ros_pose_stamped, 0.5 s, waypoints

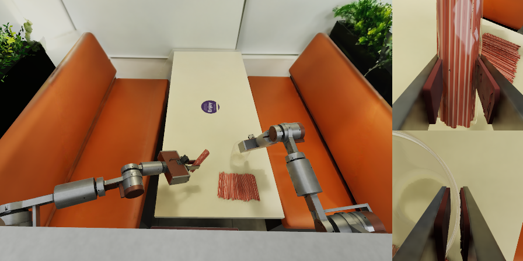R 573 -274 96, 36 4 -93, 25 -97 5, 7. L 451 2 139, 34 -81 -49, -87 -46 16, 24. Base. Camera 62 0 921, 60 0 -80, 2 -100 1
right_pose: {position: {x: 0.5726, y: -0.2740, z: 0.0964}, orientation: {x: 0.974, y: 0.127, z: 0.186, w: 0.002}}
right_gripper: {position: 0.0069}
left_pose: {position: {x: 0.4512, y: 0.0021, z: 0.1392}, orientation: {x: 0.759, y: -0.410, z: 0.395, w: 0.318}}
left_gripper: {position: 0.0236}
base: {forward: 0.0000, left: 0.0000, turn_left: 0.000}

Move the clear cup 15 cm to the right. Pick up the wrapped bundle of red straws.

right_pose: {position: {x: 0.5743, y: -0.2822, z: 0.0815}, orientation: {x: 0.974, y: 0.126, z: 0.190, w: 0.001}}
right_gripper: {position: 0.0015}
left_pose: {position: {x: 0.4743, y: -0.0126, z: 0.1354}, orientation: {x: 0.669, y: -0.514, z: 0.417, w: 0.339}}
left_gripper: {position: 0.0077}
base: {forward: 0.0000, left: 0.0000, turn_left: -0.004}
